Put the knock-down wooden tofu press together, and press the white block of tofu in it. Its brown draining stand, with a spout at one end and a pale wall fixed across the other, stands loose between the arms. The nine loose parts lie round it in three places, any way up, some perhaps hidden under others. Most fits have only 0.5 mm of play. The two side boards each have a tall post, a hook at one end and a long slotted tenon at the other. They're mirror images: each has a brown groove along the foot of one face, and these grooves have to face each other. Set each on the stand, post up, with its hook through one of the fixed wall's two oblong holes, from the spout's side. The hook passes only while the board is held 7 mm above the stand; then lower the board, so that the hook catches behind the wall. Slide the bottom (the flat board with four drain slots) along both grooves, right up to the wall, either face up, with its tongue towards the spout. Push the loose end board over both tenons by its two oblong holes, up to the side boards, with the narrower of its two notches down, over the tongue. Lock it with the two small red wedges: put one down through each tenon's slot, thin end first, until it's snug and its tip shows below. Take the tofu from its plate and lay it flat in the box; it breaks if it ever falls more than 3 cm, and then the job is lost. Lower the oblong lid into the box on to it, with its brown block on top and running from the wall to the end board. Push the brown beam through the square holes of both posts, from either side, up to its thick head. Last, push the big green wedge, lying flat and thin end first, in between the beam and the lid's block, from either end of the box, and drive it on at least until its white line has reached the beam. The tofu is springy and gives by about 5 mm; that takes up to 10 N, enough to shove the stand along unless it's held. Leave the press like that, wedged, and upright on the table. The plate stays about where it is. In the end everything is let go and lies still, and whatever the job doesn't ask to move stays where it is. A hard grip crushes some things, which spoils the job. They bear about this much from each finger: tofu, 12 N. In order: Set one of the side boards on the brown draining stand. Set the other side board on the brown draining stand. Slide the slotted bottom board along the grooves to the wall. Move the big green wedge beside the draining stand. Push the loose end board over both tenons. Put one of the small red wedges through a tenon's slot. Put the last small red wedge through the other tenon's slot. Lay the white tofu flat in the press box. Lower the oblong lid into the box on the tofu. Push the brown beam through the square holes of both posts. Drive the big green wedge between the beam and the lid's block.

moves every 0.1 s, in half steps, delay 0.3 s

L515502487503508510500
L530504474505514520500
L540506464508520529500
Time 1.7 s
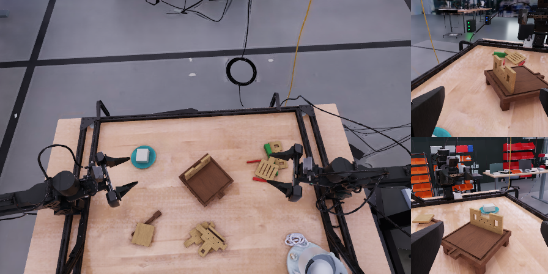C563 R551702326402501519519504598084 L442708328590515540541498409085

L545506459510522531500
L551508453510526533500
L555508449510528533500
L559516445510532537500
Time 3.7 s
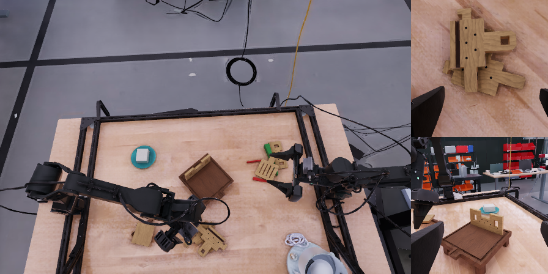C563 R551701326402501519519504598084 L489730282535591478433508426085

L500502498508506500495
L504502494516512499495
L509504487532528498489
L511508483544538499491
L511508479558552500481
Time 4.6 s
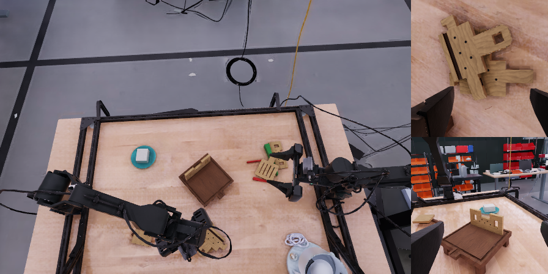C563 R551701326402501519519504598084 L491731278532595500414529458064

L518508475572562510492
L516508475569558512495
L516506475565556512500
L513504481552544509500
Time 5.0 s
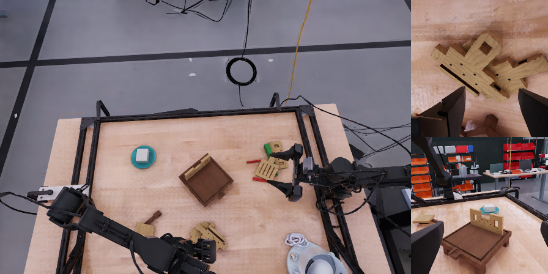C563 R551701326402501519519504598084 L494733274534590527406533510047

L511502487538530506500
L506502494522516505500
L504502496512510503500
L502500496508506502500
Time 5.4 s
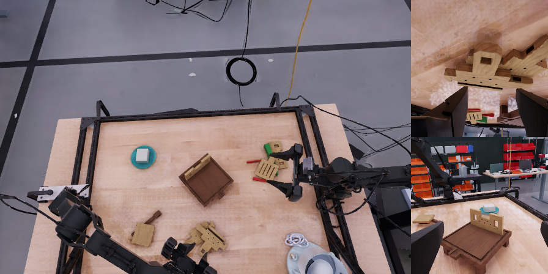C563 R551701326402501519519504598084 L497735269543575550419508558042

L500502498508506500500
hold
hold
hold
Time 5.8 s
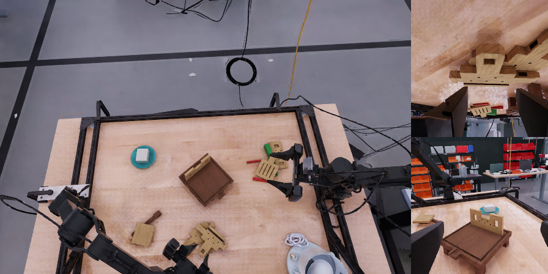C563 R551701326402501519519504598084 L498735268545572553423501563042

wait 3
L508516504
L513532511
L515540515
L511536513
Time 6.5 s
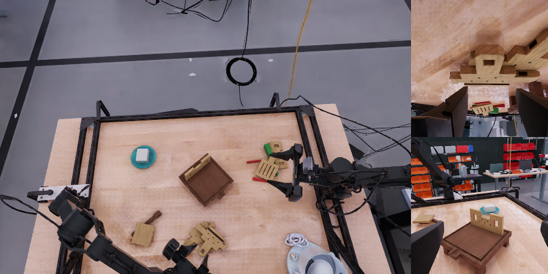C563 R551701326402501519519504598084 L498736268546571554424501564042

L509526509
L508522508
L504512504500498500475
L500506502502498500475
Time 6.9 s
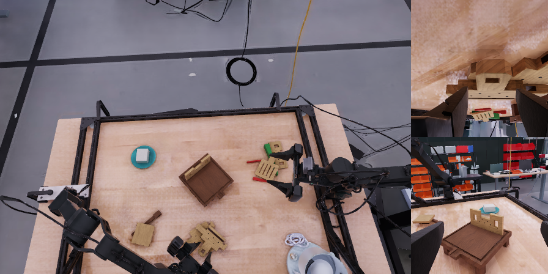C563 R551701326402501519519504598084 L501742271546571554423501564042

L500502498500500502485
L500500500500500500490
L500502500500500500490
L500502500500500500490
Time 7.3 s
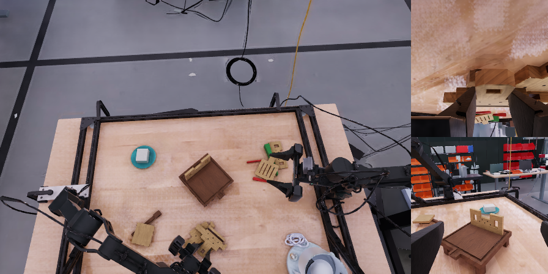C563 R551701326402501519519504598084 L501744271546571554423501564028

L502476500
L500452502
L498446500
L498456502
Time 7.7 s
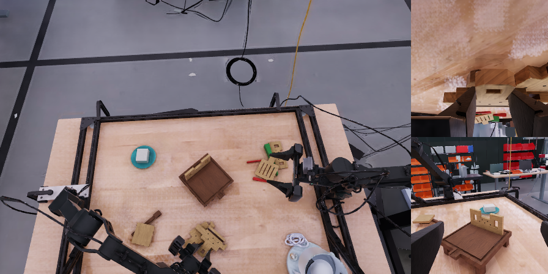C563 R551701326402501519519504598084 L501744271546571554423501564028

L500476500
L502490500
hold
hold
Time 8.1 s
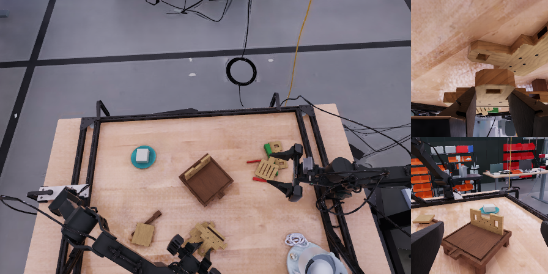C563 R551701326402501519519504598084 L501735271545571554423500564028

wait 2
L500494506494494496490
L503486512491486491490
L504472526479472481490
L508460537470460472490
L509452553458444461490
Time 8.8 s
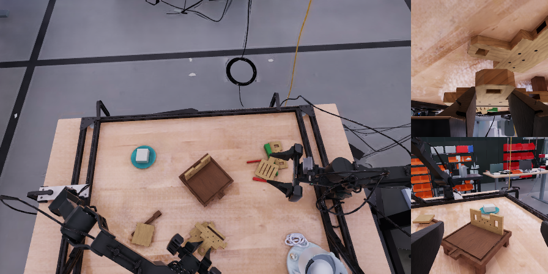C563 R551701326402501519519504598084 L501734272545571554422503562028

L514444563451432453490
L514444571447426447490
L514448573445424447490
L514458573445424447490
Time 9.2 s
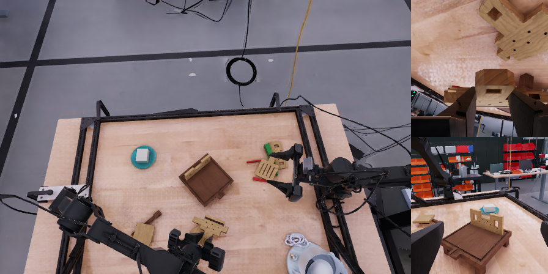C563 R551701326402501519519504598084 L503728279544573552411526538028

L514462571445422445490
L514472571445422445490
L514478573447424447490
L516488573447424445490
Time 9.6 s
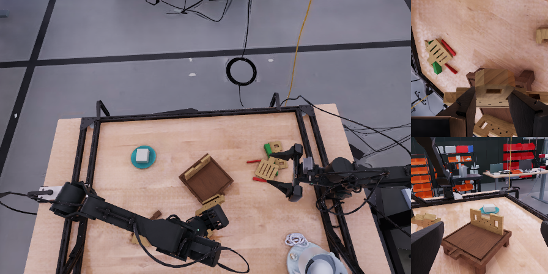C563 R551701326402501519519504598084 L506716295545575548430563467028

L514496573445424445490
L516502573445424445490
L515510575445424445490
L514516569447430447490
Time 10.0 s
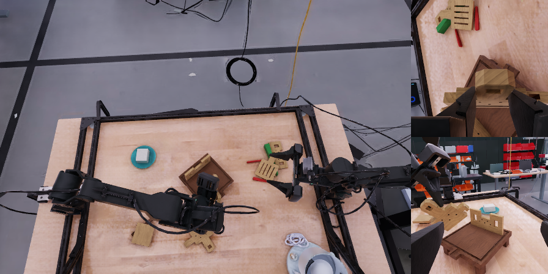C563 R551701326402501519519504598084 L509713309547575546487558420028

L514518563451434447490
L505522554464452462490
L499522542475468474490
L490524529491486489490
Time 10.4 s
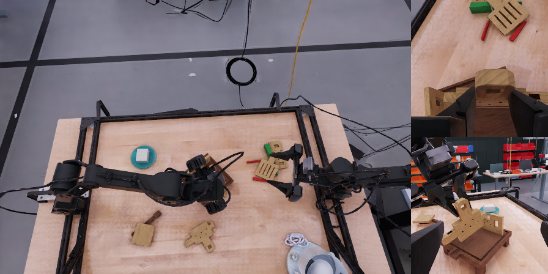C563 R551701326402501519519504598084 L512716324551573545548519414028

L489520521498496496490
L493510510
L500500504
hold
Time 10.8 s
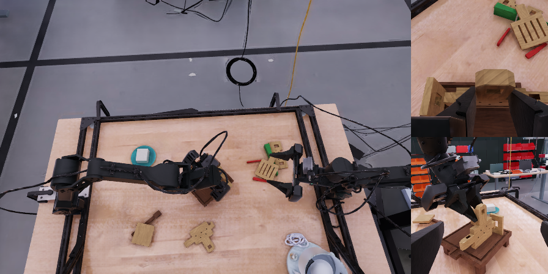C563 R551701326402501519519504598084 L511720331553571546566499425028

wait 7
L498502500
L496502502500498498490
L494502504
L494500506
L496498508
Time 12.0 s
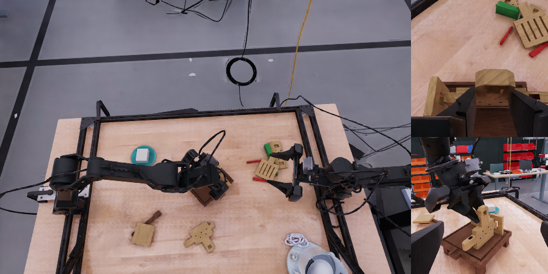C563 R551701326402501519519504598084 L511721332554571546565499424028

L496500506
L496502504
L496500506
L498500504
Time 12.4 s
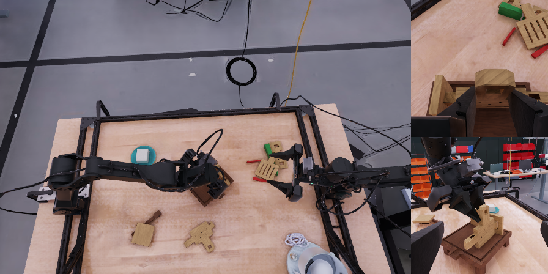C563 R551701326402501519519504598084 L510721333554571546566498425028

hold
L498500506
L498498504
hold
